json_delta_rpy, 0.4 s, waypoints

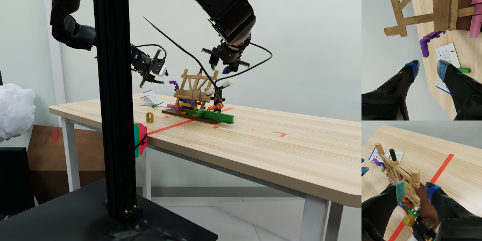R 424 -55 178, 55 64 -53, 58 -75 -31, 30. L 383 179 136, 85 -14 -51, -49 17 -86, 30. Camera -400 -547 230, 75 61 -25, 63 -77 0

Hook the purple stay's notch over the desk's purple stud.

{"right": {"position": {"x": 0.2, "y": -0.4, "z": 0.3}, "rotation": {"roll": -0.1, "pitch": 0.2, "yaw": -0.1}}, "left": {"position": {"x": 4.6, "y": -5.2, "z": -4.5}, "rotation": {"roll": -9.9, "pitch": -3.2, "yaw": 5.6}, "grip": 0.31}}
